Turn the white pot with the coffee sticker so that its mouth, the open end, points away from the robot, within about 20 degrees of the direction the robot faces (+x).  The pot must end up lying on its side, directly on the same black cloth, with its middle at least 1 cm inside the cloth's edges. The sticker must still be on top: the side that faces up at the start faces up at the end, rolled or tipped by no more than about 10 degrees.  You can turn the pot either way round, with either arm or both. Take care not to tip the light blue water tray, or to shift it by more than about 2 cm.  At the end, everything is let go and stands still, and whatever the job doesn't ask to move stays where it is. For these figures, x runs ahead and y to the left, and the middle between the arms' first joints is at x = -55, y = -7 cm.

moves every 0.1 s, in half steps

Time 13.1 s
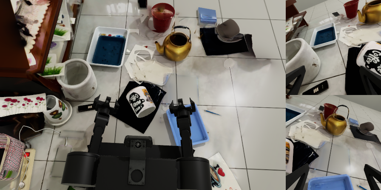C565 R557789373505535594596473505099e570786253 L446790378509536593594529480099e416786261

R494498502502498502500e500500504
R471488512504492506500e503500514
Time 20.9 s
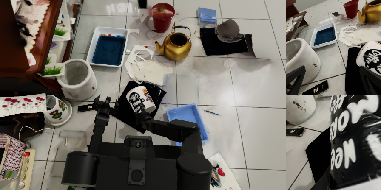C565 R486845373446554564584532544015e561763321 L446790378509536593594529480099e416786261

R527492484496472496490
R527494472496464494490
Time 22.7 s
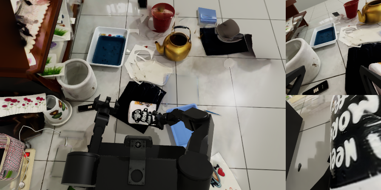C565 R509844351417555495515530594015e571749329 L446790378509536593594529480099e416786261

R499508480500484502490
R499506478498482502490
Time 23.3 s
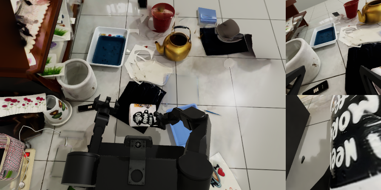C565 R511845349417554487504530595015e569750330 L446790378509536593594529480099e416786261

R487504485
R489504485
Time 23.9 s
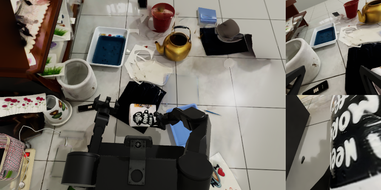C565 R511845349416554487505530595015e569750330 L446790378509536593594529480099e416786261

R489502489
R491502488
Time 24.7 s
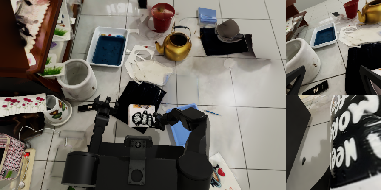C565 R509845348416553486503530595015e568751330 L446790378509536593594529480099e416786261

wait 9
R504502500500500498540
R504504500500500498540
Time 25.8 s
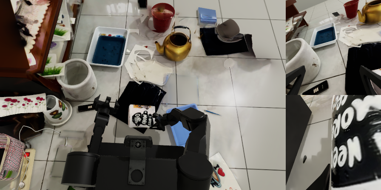C565 R510846346418554484502531595032e568751329 L446790378509536593594529480099e416786261

R503494510504510500540
R503486524510518495522
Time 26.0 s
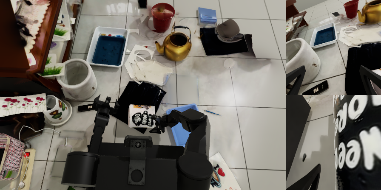C565 R509848345419558486505530595059e569751328 L446790378509536593594529480099e416786261

R510470530512530495508
R522470531514538491500
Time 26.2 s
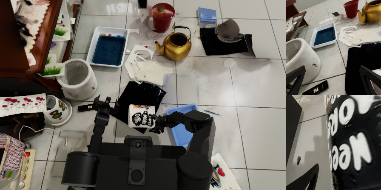C565 R511848348422563498517524596063e576750326 L446790378509536593594529480099e416786261

R519466523512538493500
R507466518512534495500
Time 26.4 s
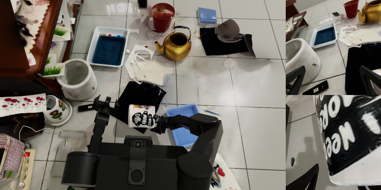C565 R514847348426567510530519594063e584750323 L446790378509536593594529480099e416786261

R501464522514534495500
R505464526514536493500
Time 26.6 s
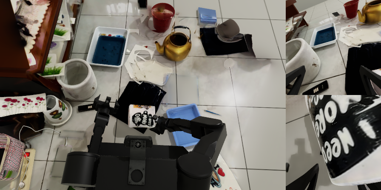C565 R514846350431569522541512590063e588750320 L446790378509536593594529480099e416786261

R513466525514536491500
R515466525512536491500
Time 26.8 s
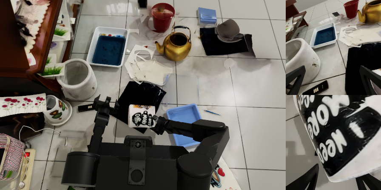C565 R515845351439572533552505585063e590751317 L446790378509536593594529480099e416786261

R518468533510532495500
R520470543510530497500
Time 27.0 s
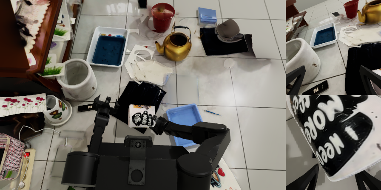C565 R515843352444572540559502580063e592752315 L446790378509536593594529480099e416786261

R536478568506528498500
R543482586504526502500
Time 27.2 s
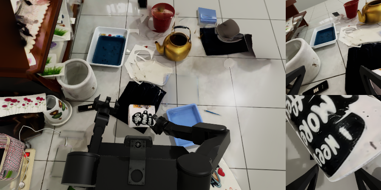C565 R516843353446572543564503577063e592752314 L446790378509536593594529480099e416786261

R543482584506520500500
R542482600508522498500
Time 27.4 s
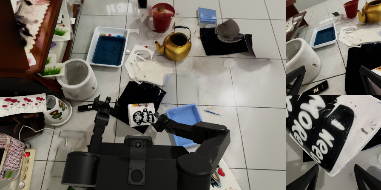C565 R519844358448572545568503574064e592752314 L446790378509536593594529480099e416786261

R530480609506524500500
R526478605508522498500
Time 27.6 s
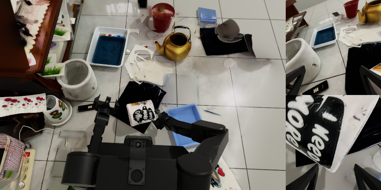C565 R520844364451573548571503570064e590752316 L446790378509536593594529480099e416786261

R518476609510522497500
R510476610506524502500
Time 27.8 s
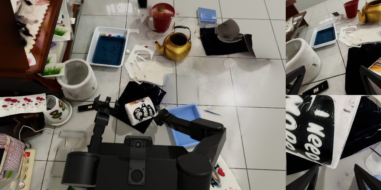C565 R521844370454573551575502566064e587752318 L446790378509536593594529480099e416786261

R506476600506520502500
R498474602508520500500
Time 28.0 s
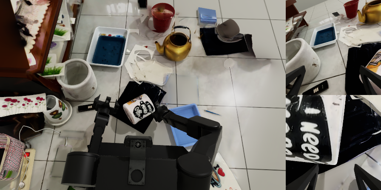C565 R520844377457573553578501562064e583753320 L446790378509536593594529480099e416786261

R494476603506524500500
R489474591506520502500
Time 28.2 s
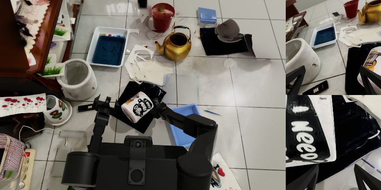C565 R518844383460573556582500558064e579754322 L446790378509536593594529480099e416786261

R479474587506520502500
R479476589506524502500
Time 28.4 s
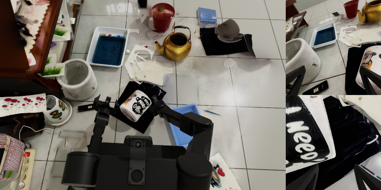C565 R517844387462573557584500555064e576754323 L446790378509536593594529480099e416786261

R474474582506520504500
R466474574504518504500
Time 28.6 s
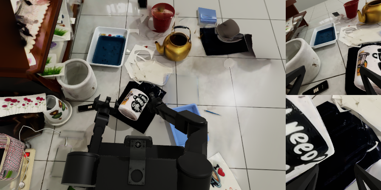C565 R512844393466573560587500549064e567755326 L446790378509536593594529480099e416786261

R468476574504522502500
R462474568504520502500
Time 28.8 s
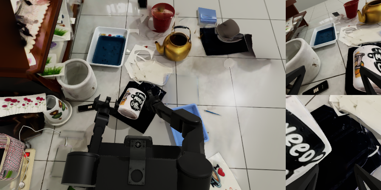C565 R509844398470573562590499544064e561756328 L446790378509536593594529480099e416786261

R465474556504516504500
R478476545504514504500
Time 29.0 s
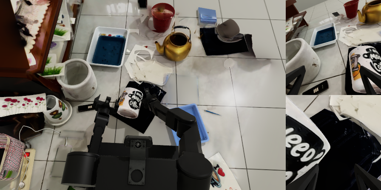C565 R505844400472572563591499541064e555756329 L446790378509536593594529480099e416786261

R482478541502514504500
R504472532502510504500
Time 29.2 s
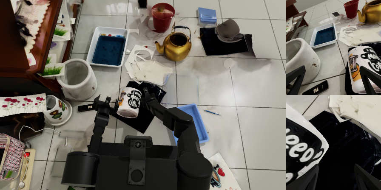C565 R503844402474573564592499539064e553756329 L446790378509536593594529480099e416786261

R525464525504506504500
R553444515504506504500
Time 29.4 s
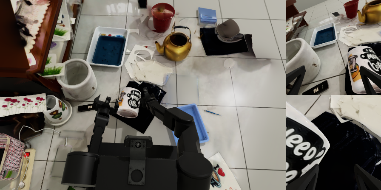C565 R503843401473573563592499539064e556756329 L446790378509536593594529480099e416786261

R579428512504506502500
R581406510506506504500
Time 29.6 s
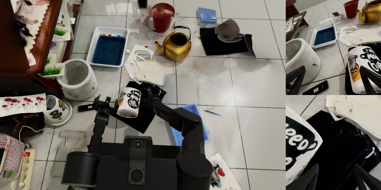C565 R509840399474573563592499539064e563755328 L446790378509536593594529480099e416786261

R568392504506506504500
R534380496506500508500
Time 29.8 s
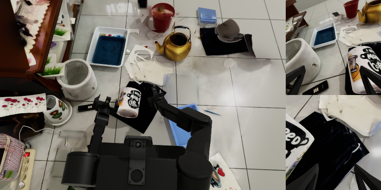C565 R518831397477574563593498537064e576750327 L446790378509536593594529480099e416786261

R520374493506498508500
R510408505506500506500
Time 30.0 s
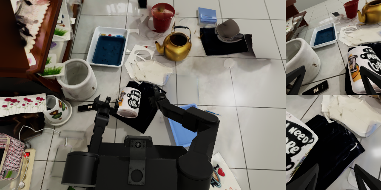C565 R518823394474573563592500538064e582747326 L446790378509536593594529480099e416786261

R509444520508502506500
R511472523506504502500
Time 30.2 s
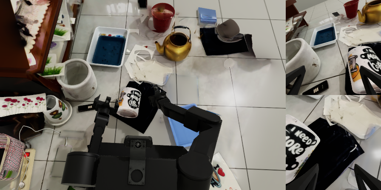C565 R518820394473573563592500539064e584746326 L446790378509536593594529480099e416786261

R513476523504504502500
R513476523504506502500
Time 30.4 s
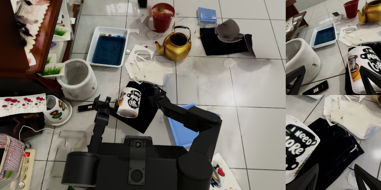C565 R518820394474573564592500538064e584746326 L446790378509536593594529480099e416786261

R515476523504506502500
R509480518
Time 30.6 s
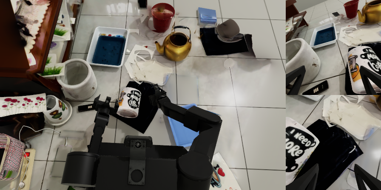C565 R519819395474572564593500538064e584745326 L446790378509536593594529480099e416786261

R509486514
R510492507
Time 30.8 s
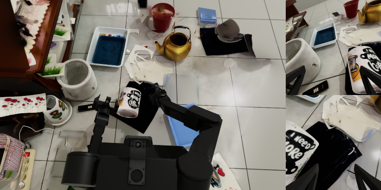C565 R519818396474571565593500537064e584745326 L446790378509536593594529480099e416786261

R508498502
R506500500
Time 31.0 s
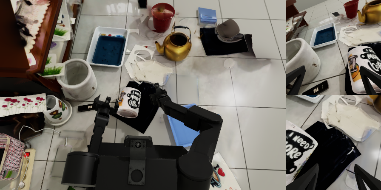C565 R520818397474571565593500537064e584745326 L446790378509536593594529480099e416786261

hold
hold
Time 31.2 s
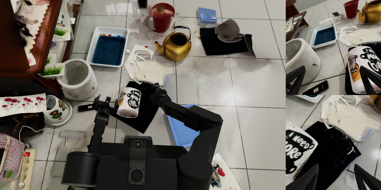C565 R520818396474571565593500537064e584745326 L446790378509536593594529480099e416786261

hold
hold
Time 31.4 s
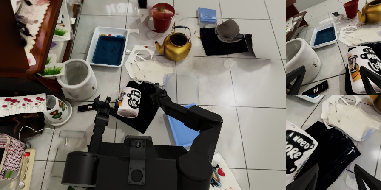C565 R520818396474571565593500537064e584745326 L446790378509536593594529480099e416786261

hold
hold
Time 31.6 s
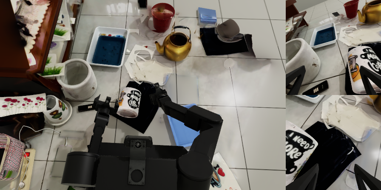C565 R520818396474571565593500537064e584745326 L446790378509536593594529480099e416786261

hold
hold
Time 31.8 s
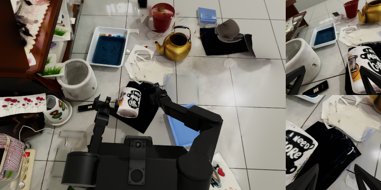C565 R520818396474571565593500537064e584745326 L446790378509536593594529480099e416786261

hold
hold
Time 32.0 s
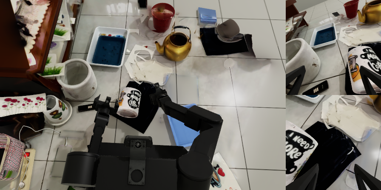C565 R520818396474571565593500537064e584745326 L446790378509536593594529480099e416786261

hold
hold
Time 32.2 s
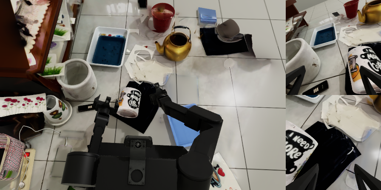C565 R520818396474571565593500537064e584745326 L446790378509536593594529480099e416786261

done
